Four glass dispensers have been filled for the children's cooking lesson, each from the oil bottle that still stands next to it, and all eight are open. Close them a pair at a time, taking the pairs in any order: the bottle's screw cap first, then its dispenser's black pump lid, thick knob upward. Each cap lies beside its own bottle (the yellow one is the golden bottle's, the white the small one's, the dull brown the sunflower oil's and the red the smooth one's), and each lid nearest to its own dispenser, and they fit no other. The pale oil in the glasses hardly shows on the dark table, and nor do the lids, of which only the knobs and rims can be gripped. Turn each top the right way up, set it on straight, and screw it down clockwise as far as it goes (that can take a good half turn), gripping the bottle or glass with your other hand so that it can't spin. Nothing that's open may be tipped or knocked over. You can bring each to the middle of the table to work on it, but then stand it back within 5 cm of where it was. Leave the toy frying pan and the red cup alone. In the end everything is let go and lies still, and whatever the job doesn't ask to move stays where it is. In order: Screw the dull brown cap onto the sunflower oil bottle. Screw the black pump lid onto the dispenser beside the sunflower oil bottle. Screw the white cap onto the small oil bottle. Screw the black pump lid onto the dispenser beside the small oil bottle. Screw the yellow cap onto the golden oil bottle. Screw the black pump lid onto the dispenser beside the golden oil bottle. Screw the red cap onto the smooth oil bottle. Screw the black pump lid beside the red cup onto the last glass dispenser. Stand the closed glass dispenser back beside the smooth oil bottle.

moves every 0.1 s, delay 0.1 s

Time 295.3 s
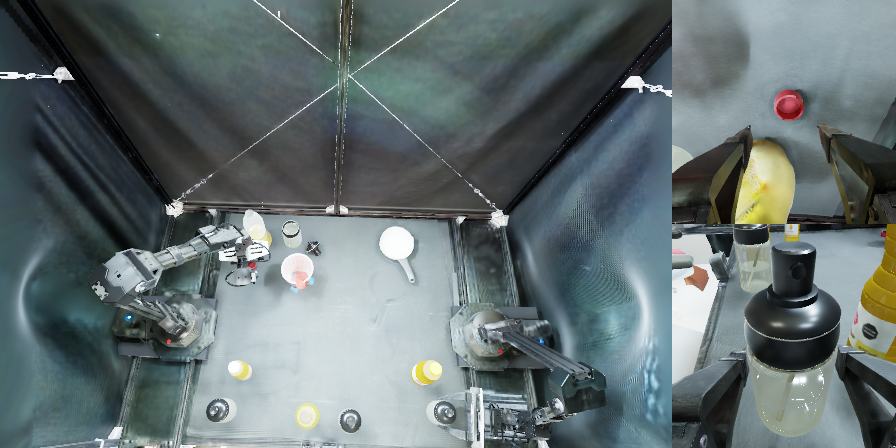C564 R578798248402516513513497599061 L438802361500600501401500485052

R502501499500499501514 L495508499498499502500
R502501499500499500508 L495508499498499502500
R502501498500499500506 L497506499
R501500498 L498503499
R501499499 L499501500
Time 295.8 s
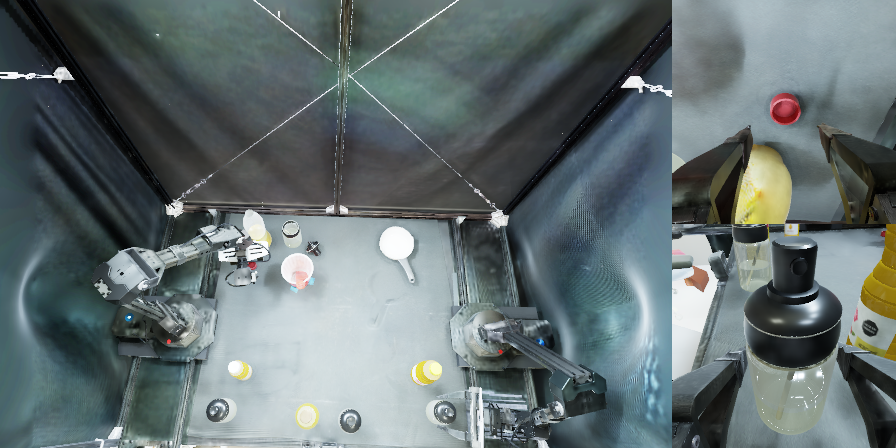C564 R578799248402516513513497599067 L437804361499600500401499485052

R501499498 L499501500
R501499499
hold
R507499499
R512498499
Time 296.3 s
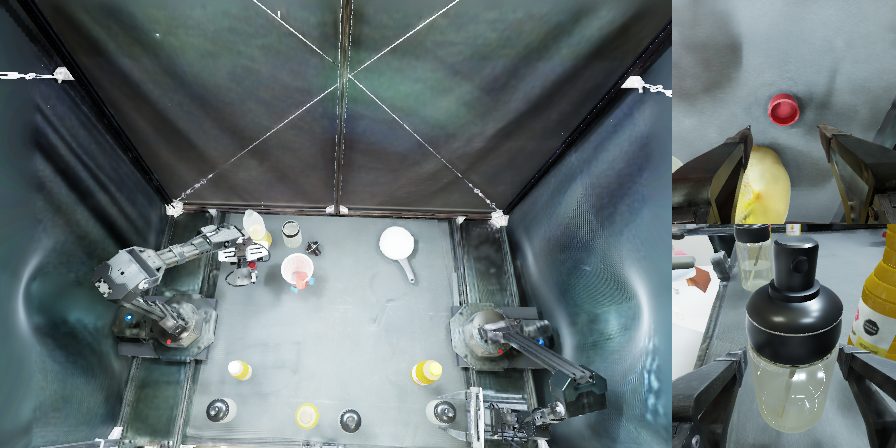C564 R579799248402515512512498599067 L437804361498600500401498484052

R521497497
R525496496
R524496497
R520497498
R516497499
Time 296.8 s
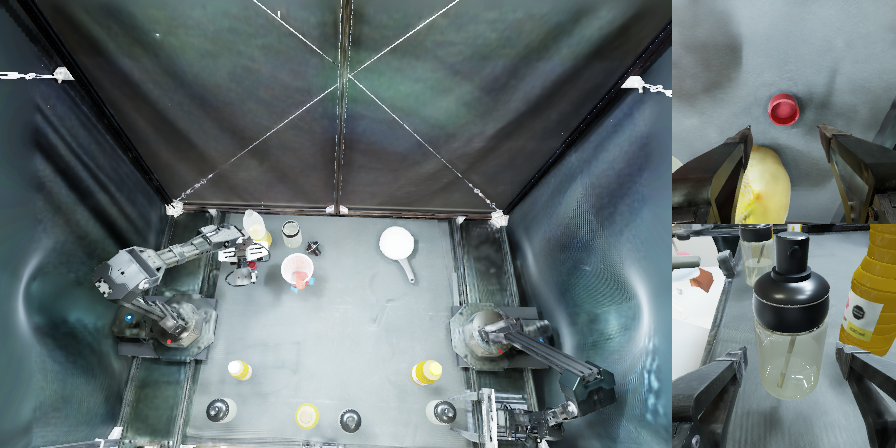C564 R588798247402514511511498599067 L437805361498600499401498485052

R513497499
R511497498
R509498498
R509498498
R509498498
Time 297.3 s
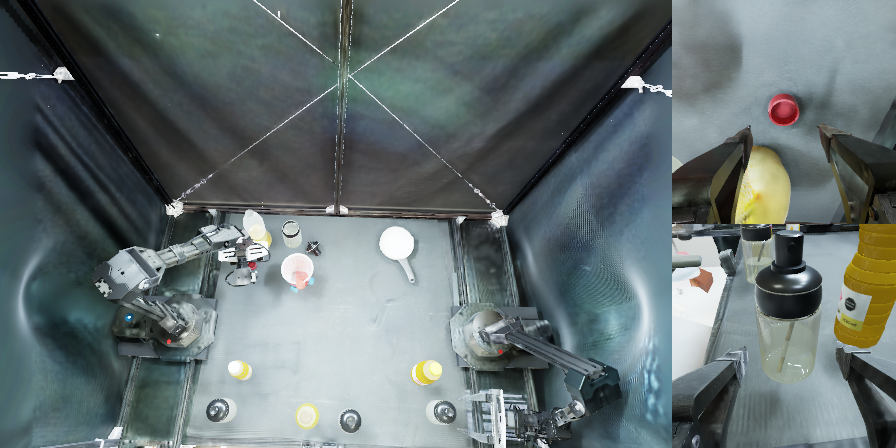C564 R592797247402514512512498599067 L437805361498600499401498485052

R509498498
R506498499
R503499499
R502499499
hold
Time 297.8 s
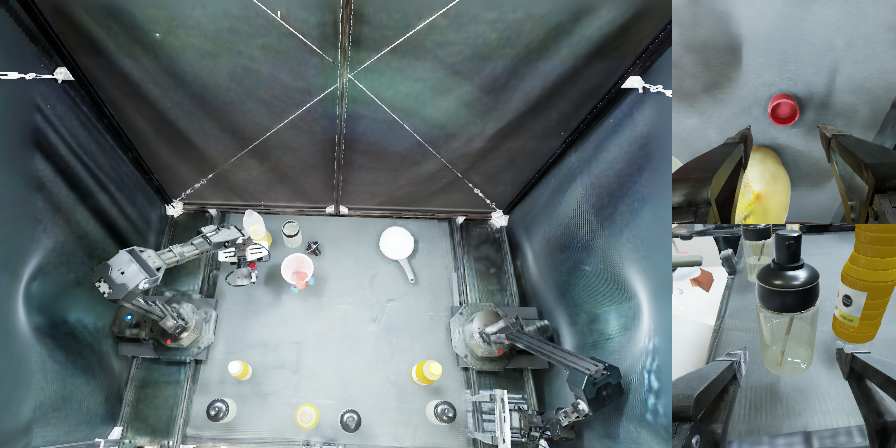C564 R595797246402514512512498599067 L437805361498600499401498485052

R501499499
R501499499
hold
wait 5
L500506500
L500511500
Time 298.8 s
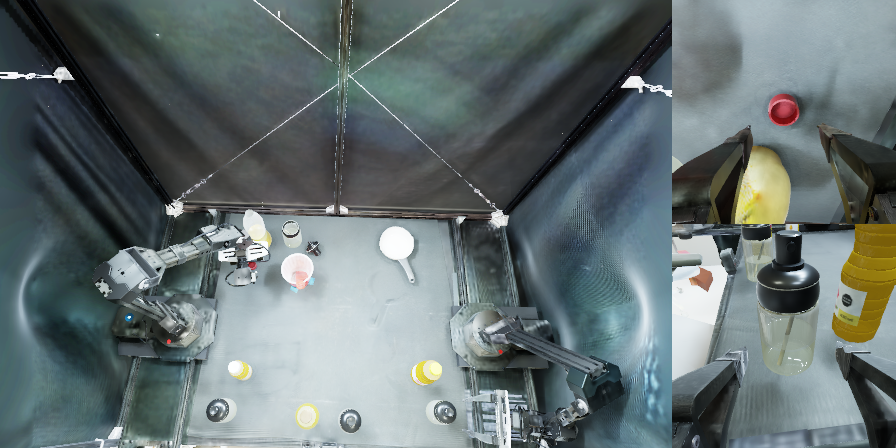C564 R595797246402515512512498599067 L437805361498600500401498485052

L500512500
L499512500
L499511500
L499510500
L499510500
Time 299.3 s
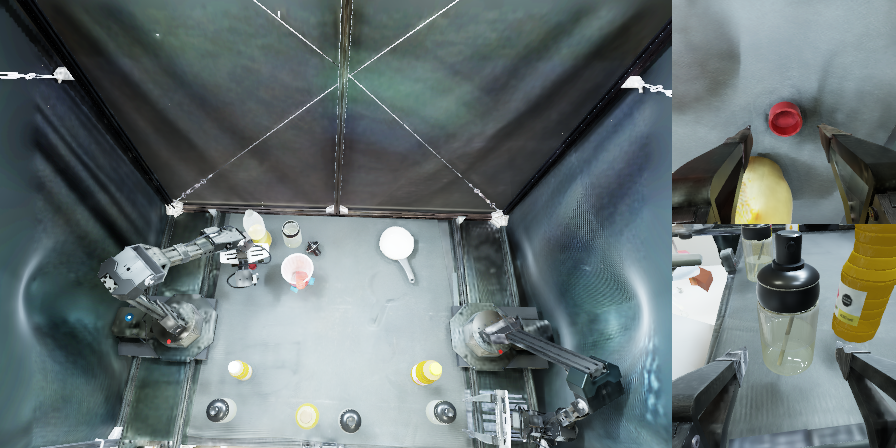C564 R595797246402515512512498599067 L437809361499600500401499485052

L499507500
L500506500
L499506500
L499505500
L499503500
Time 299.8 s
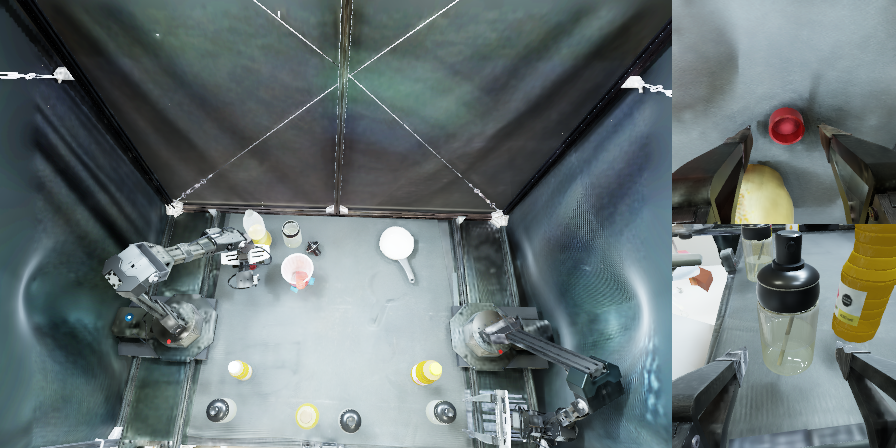C564 R595797246402515512512498599067 L437812361499600500401499484052

L499502499
hold
hold
hold
hold
L500500500500500500460
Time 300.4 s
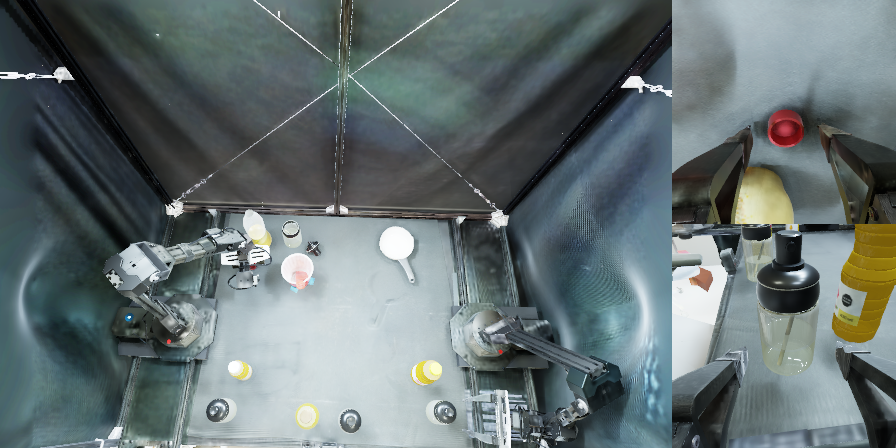C564 R595797246402515512512498599067 L437812361498600500401498485052

L499500500500500500460
L500500500500500500460
L500500500500500500473
L500499501500500500473
L499500500500500500473
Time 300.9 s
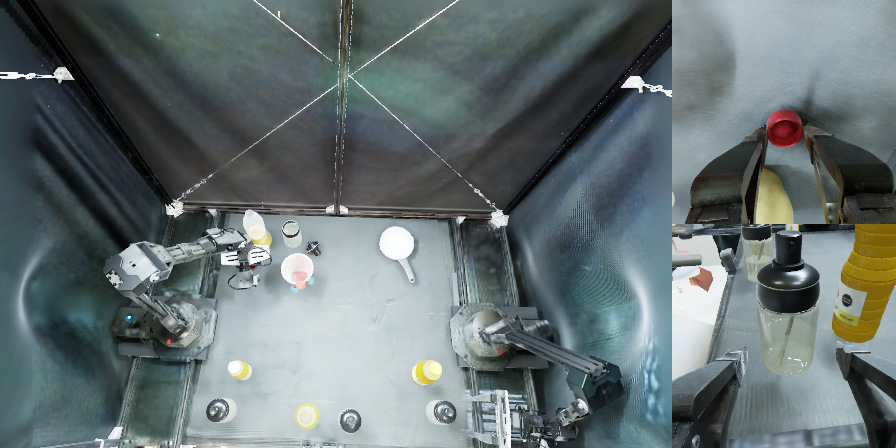C564 R595797246402515512512498599067 L437812361498600500401498485028

R502497498499495498483
R505494495498490495483
R507492494497486493490
R508491495497485492500
R509491495496483490500
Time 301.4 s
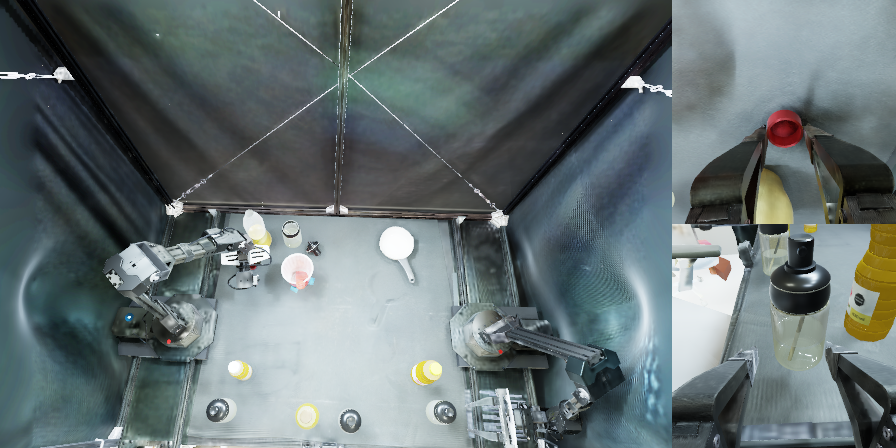C564 R597794244403522498498502600051 L437812361498600500401498485028

R509490494495481489500
R509490493494481489500
R509490493494481489500
R509490493493482488500
R509490493493482488500
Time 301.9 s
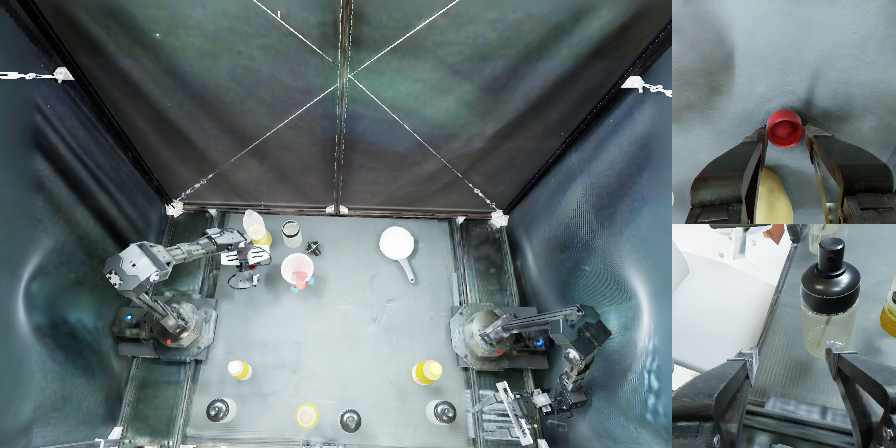C564 R602789240412537469473516595051 L437812361499600500401498485028

R510490493493483488500
R510490493492483488500
R511489493491482489500
R511488492491482489500
R512488491491482490500
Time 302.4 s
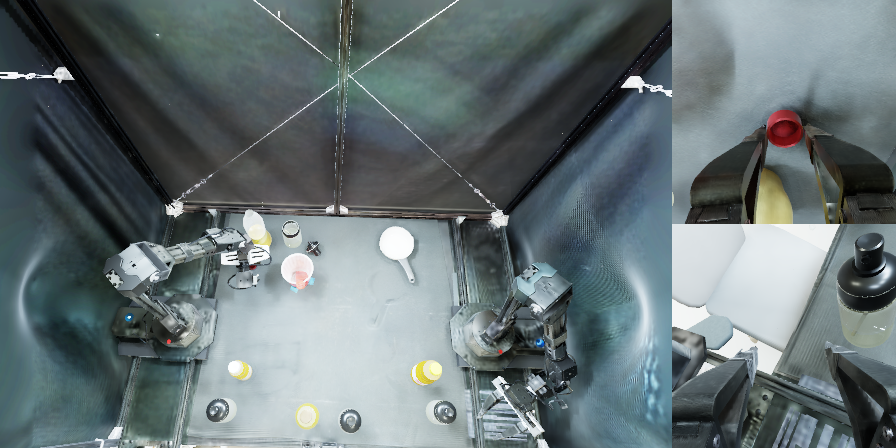C564 R606783237432546443456537582051 L437812361499600500401498485028

R512487491490482491500
R512485491490482493500
R512484491490481494500
R512481489490481497500
R512479489490481500500
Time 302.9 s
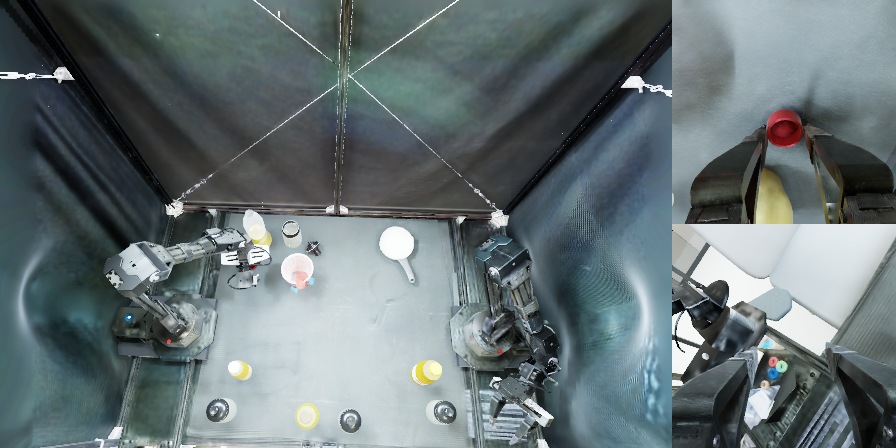C564 R612775234455542421444555562051 L437812361499600500401498485028

R512476488491480504500
R511475489492480508500
R509475489495481512500
R508476490496483515500
R505477490498484517500
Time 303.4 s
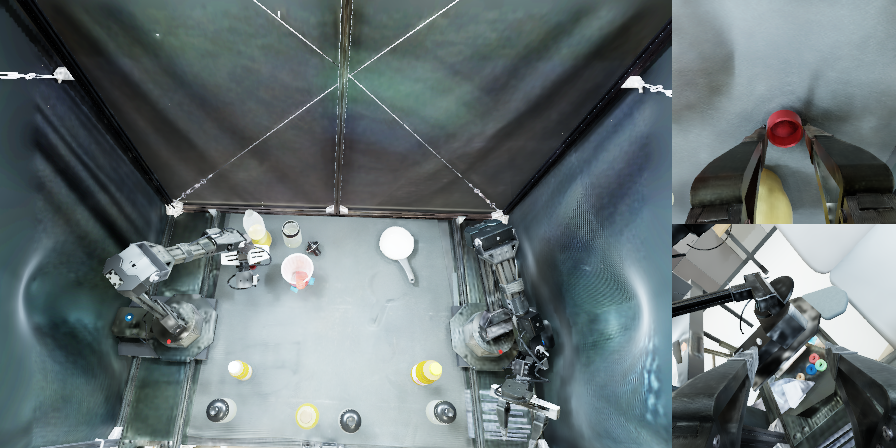C564 R617764229478528407426557535051 L437812361499600500401498485028

R504475490500485519500
R500476491502488521500
R499477492503489521500
R498478493504490519500
R494479494506491519500
